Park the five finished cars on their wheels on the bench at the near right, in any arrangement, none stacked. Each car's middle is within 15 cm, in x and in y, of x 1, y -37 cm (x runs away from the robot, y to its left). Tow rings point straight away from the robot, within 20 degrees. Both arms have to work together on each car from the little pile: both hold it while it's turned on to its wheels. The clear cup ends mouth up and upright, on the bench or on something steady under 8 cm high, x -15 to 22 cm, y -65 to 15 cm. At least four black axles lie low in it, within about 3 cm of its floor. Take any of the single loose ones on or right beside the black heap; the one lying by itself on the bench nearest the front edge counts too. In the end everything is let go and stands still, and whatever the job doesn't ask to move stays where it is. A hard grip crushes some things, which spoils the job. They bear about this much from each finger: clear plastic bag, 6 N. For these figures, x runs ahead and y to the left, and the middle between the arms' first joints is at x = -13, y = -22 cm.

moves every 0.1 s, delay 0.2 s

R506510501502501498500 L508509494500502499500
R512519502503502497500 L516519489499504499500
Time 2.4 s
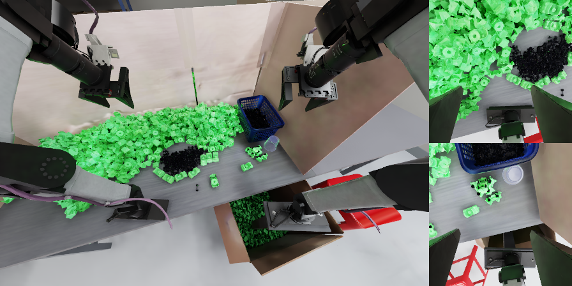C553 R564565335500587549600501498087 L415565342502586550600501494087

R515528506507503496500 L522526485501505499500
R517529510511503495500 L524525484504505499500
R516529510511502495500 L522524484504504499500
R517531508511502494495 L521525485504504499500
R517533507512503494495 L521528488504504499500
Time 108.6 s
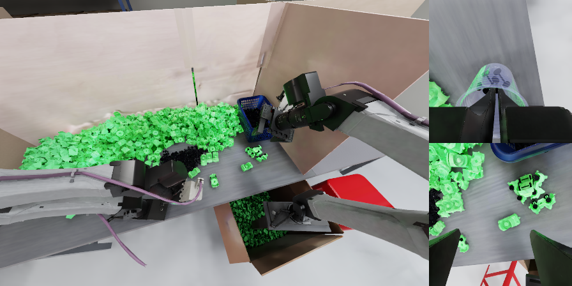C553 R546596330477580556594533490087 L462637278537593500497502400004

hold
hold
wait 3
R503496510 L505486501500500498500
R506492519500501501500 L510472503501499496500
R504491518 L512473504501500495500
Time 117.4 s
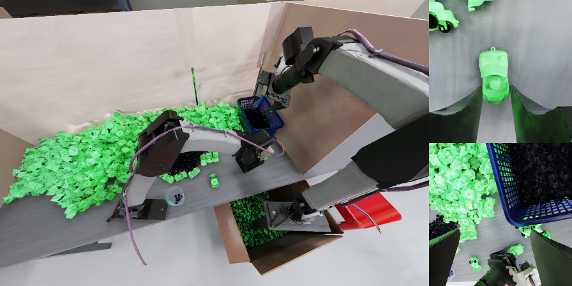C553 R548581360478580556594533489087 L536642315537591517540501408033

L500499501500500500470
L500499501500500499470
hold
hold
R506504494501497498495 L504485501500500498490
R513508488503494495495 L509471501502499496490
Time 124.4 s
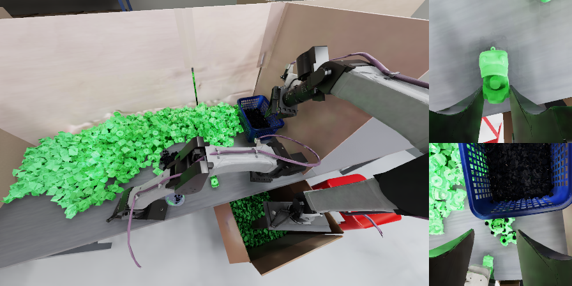C553 R560590353481579558598522502052 L543640304499591541600504495031

L503503493498503501525
L504503494498503500522
L504504494498503500500
L502504493498503501500
L502504494498502501500
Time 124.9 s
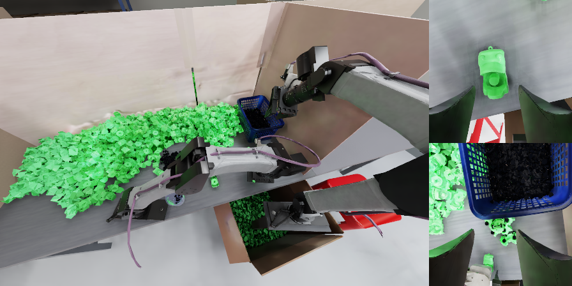C553 R560590353481579558598522502052 L543640304499591541600504494055

L502504494498502501500
L503504494498502501500
L503504494498502500500
R500501501 L508490492498503498500
R500501501500501500500 L512476491498504497500
L514475491498504496500
R497502500500500499500 L509472492499504496500
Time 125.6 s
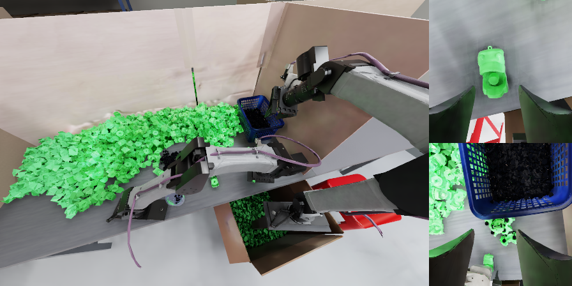C553 R560590353481579558598522502052 L544638303499591541600504493055

R494502498500499498500 L498471491498502500500
R494502498 L497474492
R494508495501498496500 L495472490499501497500
R495514491502497494500 L482477485
R496516490501497493500 L475472482
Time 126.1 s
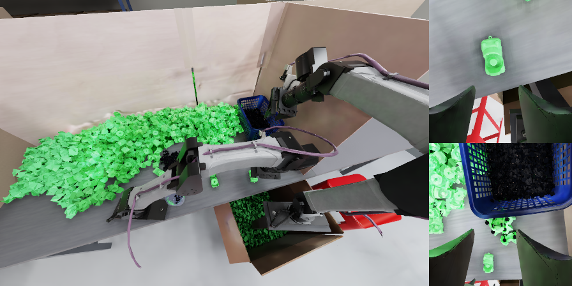C553 R559591353481579558598521503052 L544627302501591541600502492055

R496521487502496490500 L475461481499500495506
R494527485504494488500 L473459481500500494506
R494533480504493487500 L469463480500500495500
R498522486503495489500 L479474485500500495500
R497523487503496489500 L482480487499500496500
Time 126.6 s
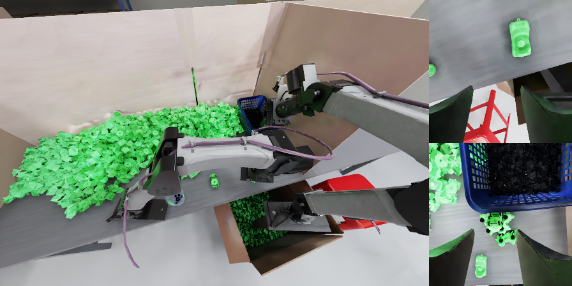C553 R556600347483578560599513510052 L532620297498592540599506491061

R494527488505495489500 L480484489
R492533483504493489500 L477484487
R496526486502495491500 L485483488500500497500
R498522492502497493500 L490484490500500497500
R498519498502499496500 L492489492
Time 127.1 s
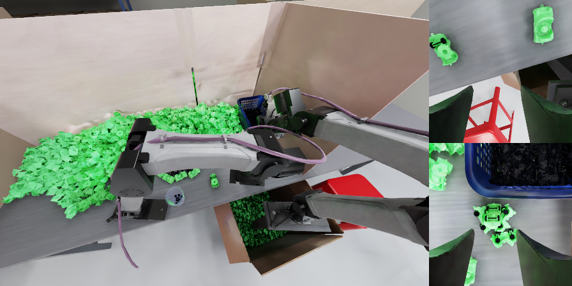C553 R553612341486577562598502519052 L523615293498592540599506492061

R498520498501499497500 L491492494
R498519497 L492491494499501499500
R497517497 L492489495
R498512498 L495489495
R499511500500500498500 L496490495
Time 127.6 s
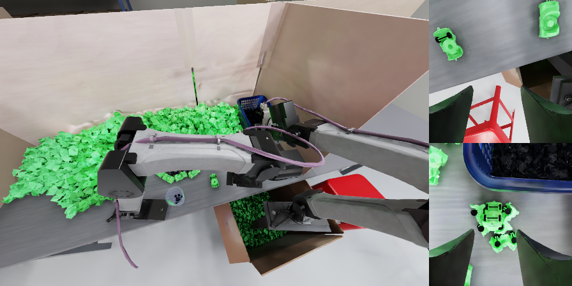C553 R552619339486575564598499522052 L520615291498592540599506492061

R500512502 L497490495
R501514501500501499500 L497491495
R501512500 L497493495
R501510499 L497496496499501499500
R501507500 L497495496
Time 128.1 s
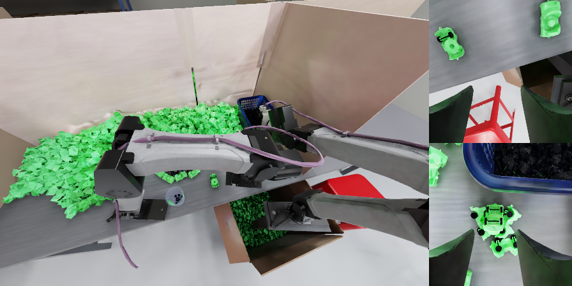C553 R552621340485574566598500522052 L520614291498592540599506492061

R501506500 L499493496
R501506500 L498493496
R500506500 L499493496
R500506500 L499493496
R500506500 L499494496
R501506500 L499493496
R501506500 L499493496
R501505500 L499493496
R501504500 L499493496
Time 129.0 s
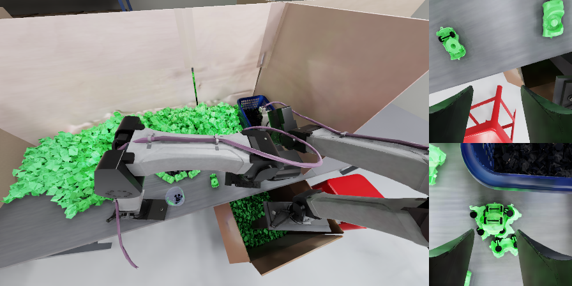C553 R552622340486574566598499522052 L519615291497592540599507492061

R501504500 L499493496
R501504500 L499494496
R501504501 L499494497
R501503501 L498495497
L498496497
L498496497
L499496497
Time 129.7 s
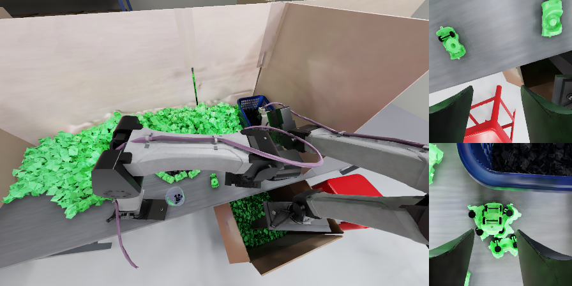C553 R552623340487575565598499522052 L519614291498592540599506492061

L499496497
L499497497
L499497497
L499497497
L499498498
L499498498
L499498498
L499498498
L499498498
L499497498
R497507499500499499500 L499498498
R496512499 L499497498
R497516496498499498500 L499498498
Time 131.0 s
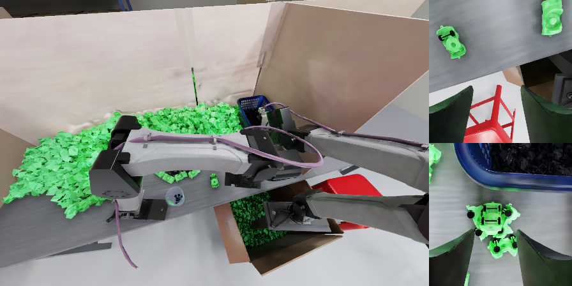C553 R552623340487574566598498521052 L519614290498592540599506491061

R500518494497500498500 L499498498
R501515496 L499497498
R501514496 L499498498
R501513496 L499498498
R501512497499500499500 L499497498
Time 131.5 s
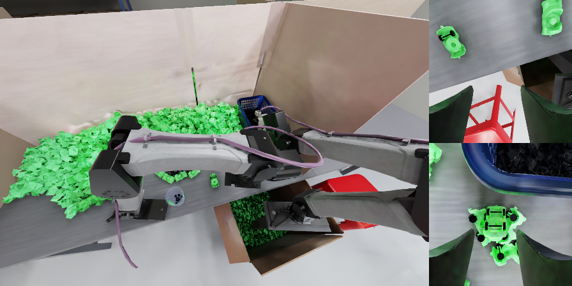C553 R550628340487574565597497523052 L519614290498592540599506491061

R501512498 L499497498
R501511498 L499497498
R502509497 L500497498
R502506497 L500497498
R501504497 L500498498
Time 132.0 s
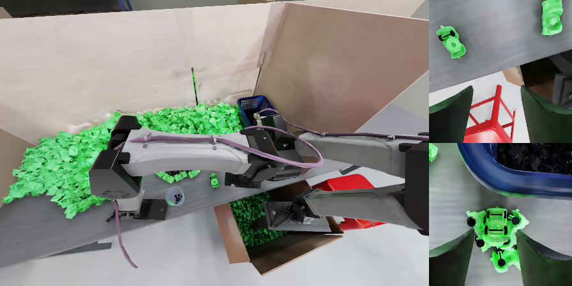C553 R550631341487574566597497523052 L519614290498592540599506491061

R502504497 L500498498
R502504497 L500498498
R501504497 L499498498
R501504496 L499497498
R502504496 L499497498
R502504496 L499497498
R502503497 L500497498
R502503497 L500497498
R502503497 L500498498
R502503497 L500498498
R502503497 L500498498
R501503497 L499497498
R501502498 L499497498
L500498498
L500498498
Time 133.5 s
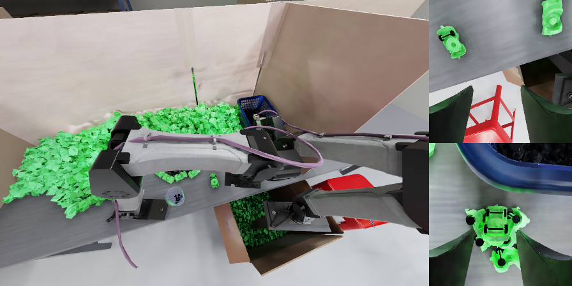C553 R550632340488575565597496523052 L519614290498592540599506491061

L499497498
L499497498
L499498498
L500498498
L499498498
L500498498
L499498498
R500499500501500501495 L500497498
R500499500501500500495 L499498498
R500499501501500500490 L500498498
R500497502501500501490 L499498498
R500498501501500501490 L500497498
R499498501501500501490 L500498498
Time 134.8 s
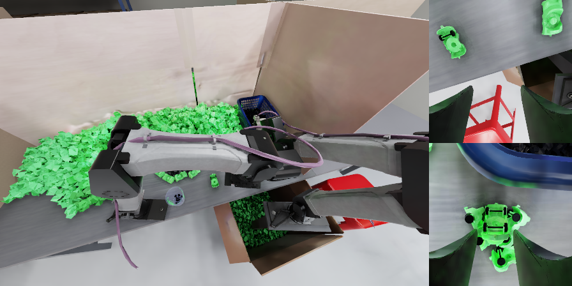C553 R551633340488575565597496523042 L519614290498592540599506491061

R499497501501500501490 L500498498
R499497502501500501490 L500498498
R499497502501500501490 L500498498
R499497502501500501495 L500497498
R499497502501500501495 L500498498
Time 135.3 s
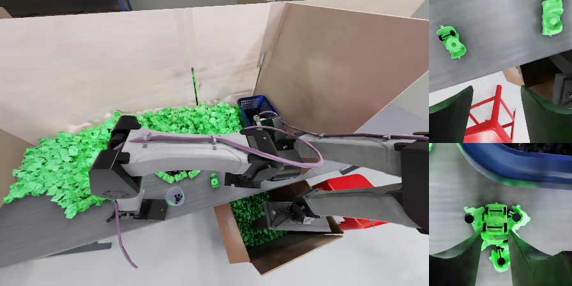C553 R551633340488575565597496523031 L519614290498592540599506491061

R499497502501500500495 L500497498
R499497502501500500505 L500497498
R497483506504500502500 L498494500501505499500
R495468511507500503500 L497492501503509500500
R493460514509500504500 L496490502503512500500
R493451517508501506500 L495487507506517500500
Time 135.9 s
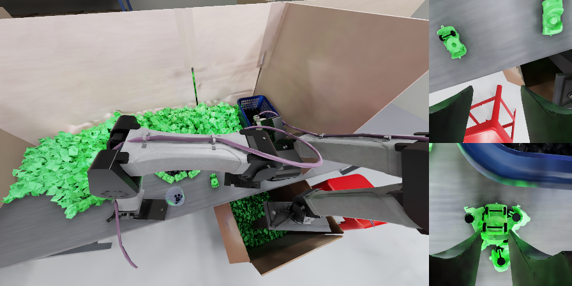C553 R551632339488575565597496523031 L519614290499592540599506490061

R496449515505502508500 L493484512508521500500
R491447509503501514500 L491481517510524500500
R485445505502500520500 L490480520511526500500
R479448501500499525500 L490480521511526501500
R476451500499498529500 L489482522512526502500
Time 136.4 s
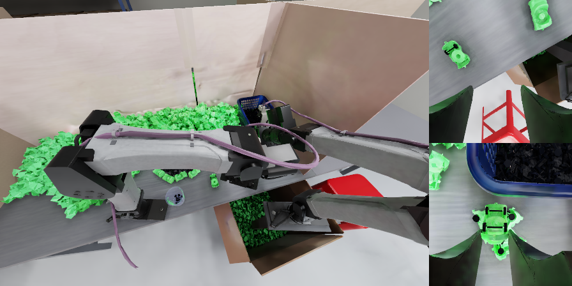C553 R550617340483573567598504520031 L518607292515588544594502465061

R475455498498498530500 L490483523513525502500
R475456496498497530500 L489484522515524502500
R475454496498497530500 L490484521516524503500
R477452495498497530500 L489484520517523503500
R477452495498497530500 L490485521519522503500
